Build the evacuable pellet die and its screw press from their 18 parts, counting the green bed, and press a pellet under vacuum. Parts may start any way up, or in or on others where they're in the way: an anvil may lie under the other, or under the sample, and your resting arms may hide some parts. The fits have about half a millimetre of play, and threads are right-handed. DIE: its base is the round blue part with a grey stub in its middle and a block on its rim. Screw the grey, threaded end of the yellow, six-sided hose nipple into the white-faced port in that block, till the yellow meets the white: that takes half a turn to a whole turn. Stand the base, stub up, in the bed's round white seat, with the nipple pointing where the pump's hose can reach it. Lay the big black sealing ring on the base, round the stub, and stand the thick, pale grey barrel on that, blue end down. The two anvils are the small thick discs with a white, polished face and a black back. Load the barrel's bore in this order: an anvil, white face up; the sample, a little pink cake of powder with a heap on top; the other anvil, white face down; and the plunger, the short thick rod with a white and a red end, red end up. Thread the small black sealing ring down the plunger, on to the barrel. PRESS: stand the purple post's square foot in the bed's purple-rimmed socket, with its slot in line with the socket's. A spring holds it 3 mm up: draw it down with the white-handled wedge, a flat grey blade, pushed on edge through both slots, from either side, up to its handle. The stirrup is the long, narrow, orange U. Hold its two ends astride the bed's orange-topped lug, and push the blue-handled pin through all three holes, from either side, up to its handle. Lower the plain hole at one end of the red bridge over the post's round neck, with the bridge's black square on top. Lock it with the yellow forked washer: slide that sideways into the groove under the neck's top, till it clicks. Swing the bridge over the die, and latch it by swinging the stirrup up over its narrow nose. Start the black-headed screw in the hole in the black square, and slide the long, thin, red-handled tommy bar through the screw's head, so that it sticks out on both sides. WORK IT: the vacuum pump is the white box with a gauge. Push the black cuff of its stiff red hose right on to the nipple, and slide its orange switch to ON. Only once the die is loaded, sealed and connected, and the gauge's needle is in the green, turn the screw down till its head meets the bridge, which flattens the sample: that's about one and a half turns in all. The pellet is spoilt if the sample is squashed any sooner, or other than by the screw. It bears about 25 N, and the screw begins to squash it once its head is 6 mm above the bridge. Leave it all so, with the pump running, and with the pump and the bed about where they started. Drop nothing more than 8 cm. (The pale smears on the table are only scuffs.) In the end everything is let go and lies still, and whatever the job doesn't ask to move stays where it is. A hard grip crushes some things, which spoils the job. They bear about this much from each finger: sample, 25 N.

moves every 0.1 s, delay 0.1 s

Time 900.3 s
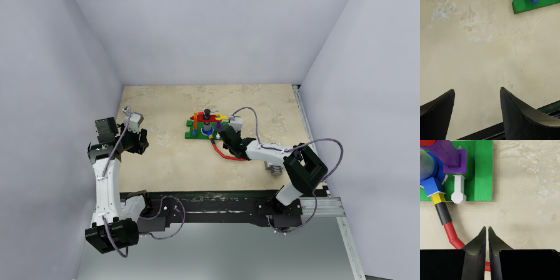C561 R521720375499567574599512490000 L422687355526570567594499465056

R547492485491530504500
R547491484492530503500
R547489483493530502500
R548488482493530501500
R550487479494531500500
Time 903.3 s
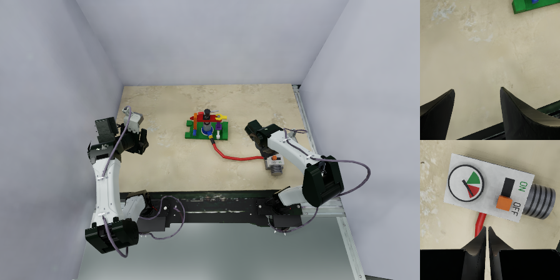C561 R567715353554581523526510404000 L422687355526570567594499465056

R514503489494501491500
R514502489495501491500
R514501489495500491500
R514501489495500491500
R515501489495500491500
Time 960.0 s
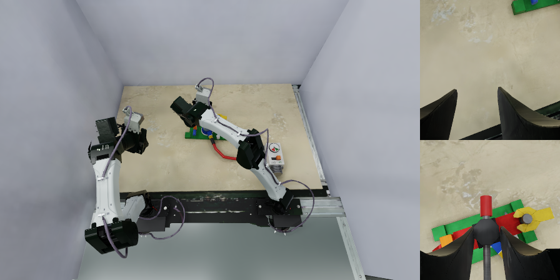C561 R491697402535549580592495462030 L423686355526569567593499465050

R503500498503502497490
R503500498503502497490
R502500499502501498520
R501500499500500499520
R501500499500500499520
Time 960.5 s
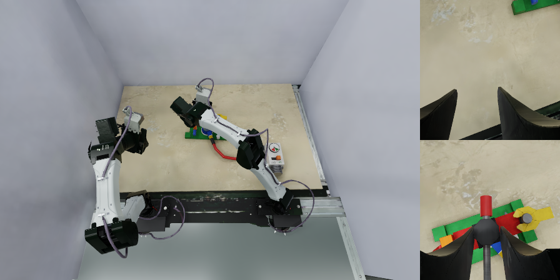C561 R491697402535549580592496462047 L423686355526569567593499465050

R503500499
R504499500
R505499501
R505499501
R505498501
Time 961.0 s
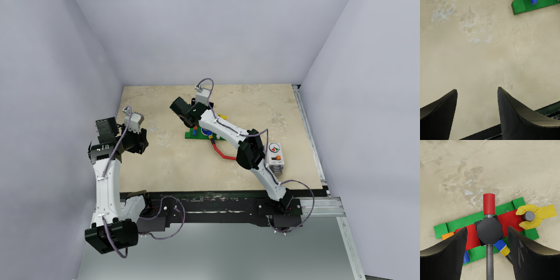C561 R490697401534550580593497463049 L423686355526569567593499465050

R505498501502502498500
R505498501502502498500
R505498501502502498500
R505498501502502498500
R505498501502502498500
R505498501
R505498501
R502488494502499498500 L500486502
R499477488502497499500 L499472503502500500500
R500464480499494499500 L500448504503500501500
R504451475497491499500 L500431505505500501500
R513447476495490499500 L501433500505500500500
R521447480493490500500 L501445495
R526453483491490499500 L503457490499500498500
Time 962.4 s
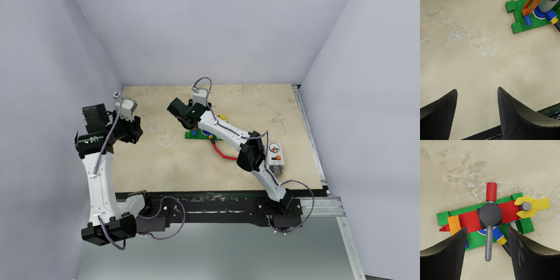C561 R489689395527553580596495471049 L422663358524563574594505465050

R524468487491492498500 L504471490497500498500
R525481486489490497500 L506470489499501498500
R528486486488489497500 L508467487500501498500
R532484482487487497500 L508458487501501498500
R526481486490489499500 L507466489
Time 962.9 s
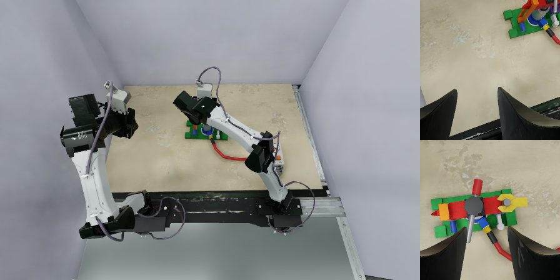C561 R495683390521562576598488482049 L422648356524561576594506466050

R524481485491488500500 L512470495500501498500
R525488482490486500500 L519474500499502498500
R528494477488484498500 L523467507
R529491477489483500500 L524472517500501499500
R526487478491483502500 L523483524
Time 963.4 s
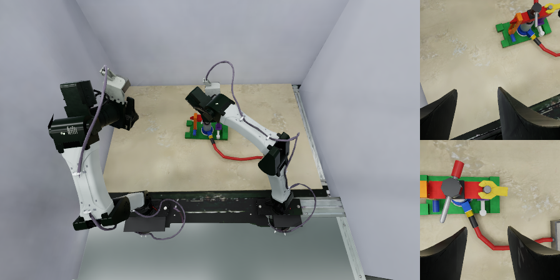C561 R504680384513571569599485498049 L430634358529557577592506461050

R524489477491482503500 L524494529497497499500
R517492482493485502500 L516497523497496500500
R516495481494485502500 L519495523500495499500
R516498479494484502500 L523495521502495499500
R521501475493482502500 L533493523504497498500
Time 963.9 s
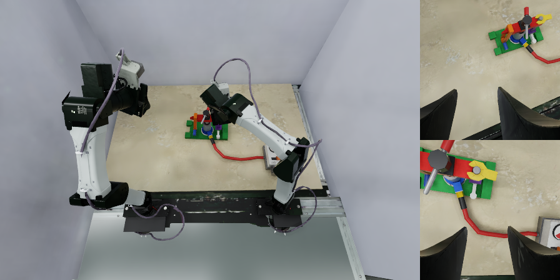C561 R511679376501578563598486515049 L440635366530562573591503460050

R517496481495485503500 L525490523505497498500
R516494481497485505500 L526491524506496498500
R514497479497483505500 L530492522506495497500
R517504474495481504500 L540492520507497496500
R513501480497485504500 L531493518506497497500
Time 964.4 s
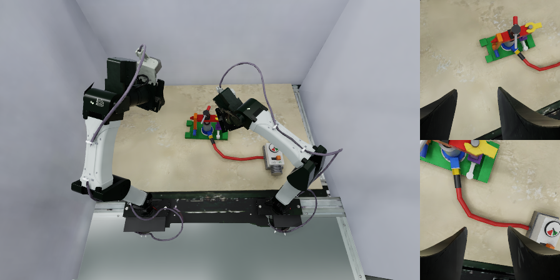C561 R519680368490582556594490531049 L454636372533560573590502457050

R510500482498485505500 L529499522506495497500
R508503481499485505500 L529504525506495497500
R511508478498483505500 L537508526506496496500
R509505483499486504500 L530505523505497497500
R506503487500488505500 L529508526505496497500
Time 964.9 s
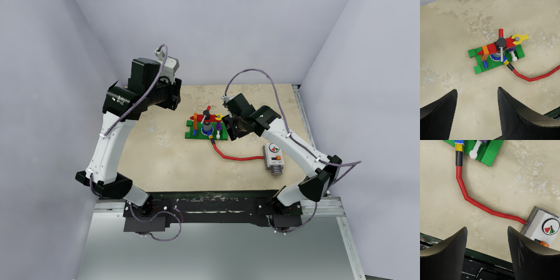C561 R524681360480584550589494545049 L466640377534558574591501458050

R502504489501489505500 L528512528505496497500
R504510488500489504500 L532518528505497497500
R504508490500491504500 L527514524505498497500
R503505493501492504500 L524517524505498497500
R501504494501492504500 L522520523506498496500
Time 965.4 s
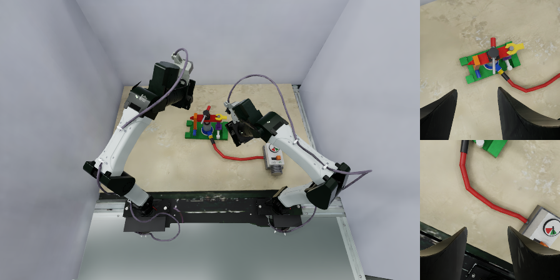C561 R526684356474584547585496553049 L475648384534558574591500459050

R502506493501492504500 L523526524506498496500
R502505494501494504500 L519517519506498497500
R502504495502495504500 L518513516508498496500
R501503496502495504500 L517514515509498495500
R501504496502495504500 L517528513507498496500
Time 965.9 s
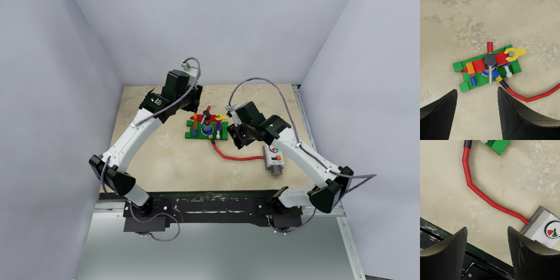C561 R527686354471584546582497557049 L480662389534557575591500459050

R500503497501495503500 L513518509507499496500
R500503497501496503500 L512510508509498495500
R500502497501496503500 L512508507510498493500
R501503497501496503500 L512517504510498494500
R501503497501496503500 L509509503508499495500
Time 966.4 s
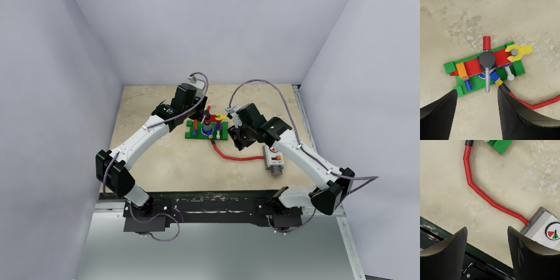C561 R527687354470584545581497559049 L483680390533559574591500459050

R501502497501496504500 L509508503509499494500
R501502497501496504500 L508504503510498494500
R501502497501497504500 L507505502509498494500
R501502498502497503500 L508504505508498495500
R500501499502497503500 L509498510508498494500
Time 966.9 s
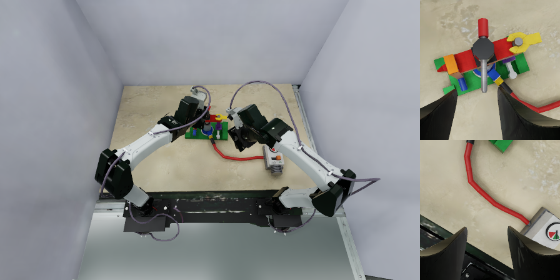C561 R527688353469584544580498560049 L485691388534557575591499459050

R500501499502497503500 L508495511508498495500
R500501499501497503500 L508498512506498496500
R500501499501498503500 L508500513505498497500
R500501499501498503500 L507502514504498498500
R500501499501498502500 L506503513503498499500
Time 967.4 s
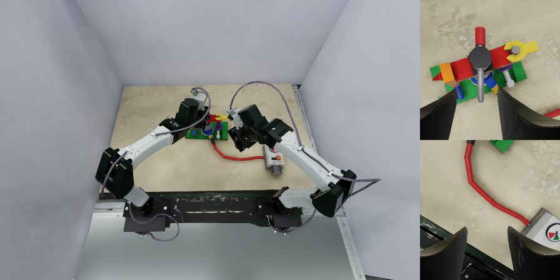C561 R527688353468584545580498560049 L487691391536552577591497459050

R500501499501498502500 L506502513503498499500
R500501499501498503500 L504499512503498499500
R500501498501498503500 L504498512503498498500
R500501498501498503500 L504496512504498498500
R500501498501498503500 L505494512504499498500
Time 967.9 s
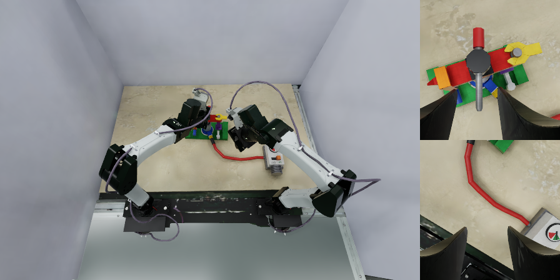C561 R527688353468584545580498560049 L488694393536552577591498459050

R500501498501498503500 L505495512504499498500
R500501498501498503500 L504494511503499498500
R500501499501498503500 L504493509503499498500
R500501499501498503500 L504491509503499498500
R500500499501498502500 L504490508504499498500
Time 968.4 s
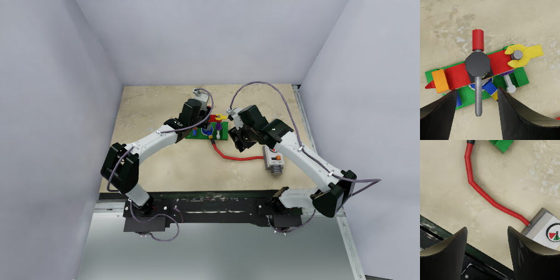C561 R528688353468584545580499560049 L488695394536552577591498459050

L504490508504499498500
L504490508504499498500
L504491508503499498500
L503491508503499498500
L503491507503499499500
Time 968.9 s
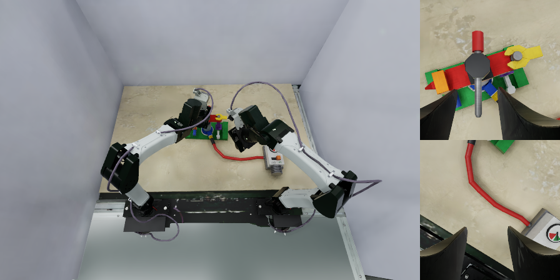C561 R527688353467583545579499561049 L489695394536552577591497459050

L503491507503499499500
L503490507503499498500
L503490507503499498500
L503490507503499498500
L503490507503499499500
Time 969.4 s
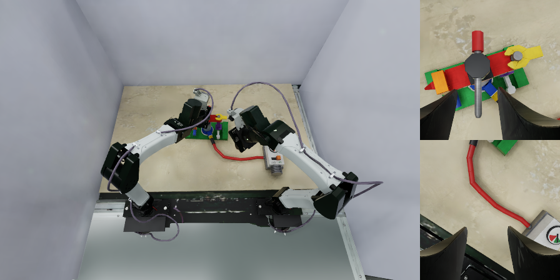C561 R527688353466582545579499562049 L489695394536552578591497459050

L503490507503499499500
L502491506503499499500
L501493505
L501494504
L501494504
L501494504
L500494504
L501494504
L500494504
L500494504
L500494505
L501494504
L501494504
L501494504
L500494505
L500494505
L500495504
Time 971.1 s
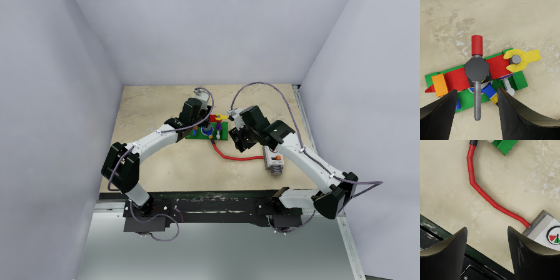C561 R527688353466582545579499562049 L489694395537551578591497459050

L500495504
L501496503
L502498508502499499500
L504500512502498498500
L504500513502498498500
L504499513503498497500
L503497512503498497500
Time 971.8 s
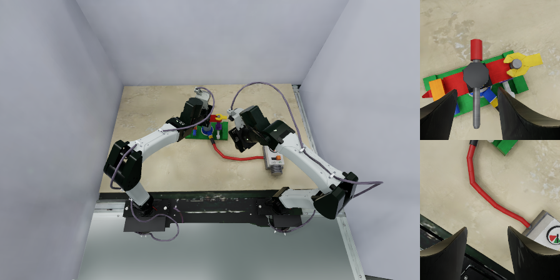C561 R527688353466582545579499562049 L490696397536551578591497460050

L503495511503498497500
L503496510503498497500
L503497510502498497500
L503496510502498497500
L502497510502498498500
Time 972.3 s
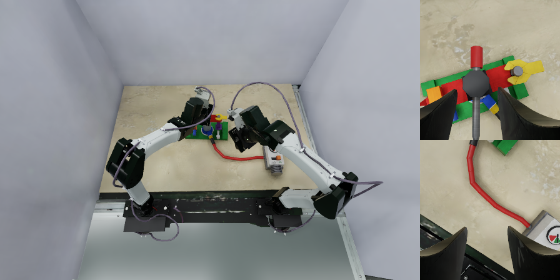C561 R527688353466582545579499562049 L491696399536549579592495461050

L502496509502498498500
L502496508502498498500
L502495507502498498500
L501495506502498498500
L500494505
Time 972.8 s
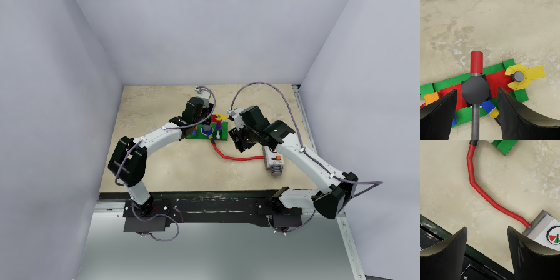C561 R527688353466582545579499562049 L492697401536548580592495461050

L500494504
L499495504
L499495504
L499495504
L499495504
L499495504
L499495504
L500496504
L500497503
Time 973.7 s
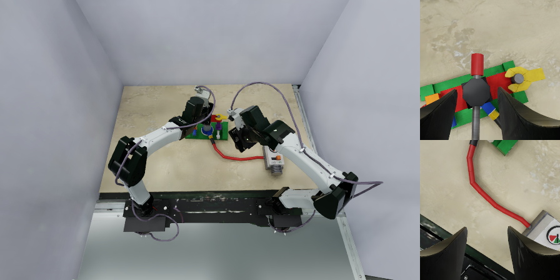C561 R527688353466582545579499562049 L492696401536547581592494462050

hold
hold
hold
hold
L500501500500500501460
L500501500500500501460
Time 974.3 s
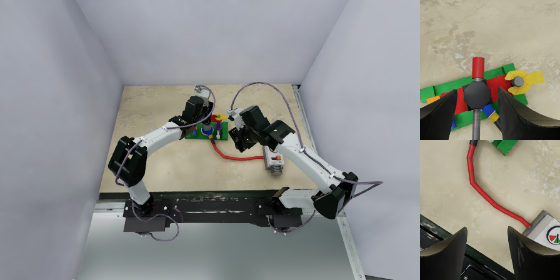C561 R527688353466582545579499562049 L492696402536546581593494463038

L500500500500500500462
L500500500500501500471
L500500500500501500471
L500500499500501500471
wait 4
L501500499500506500490
L502500498501512501490
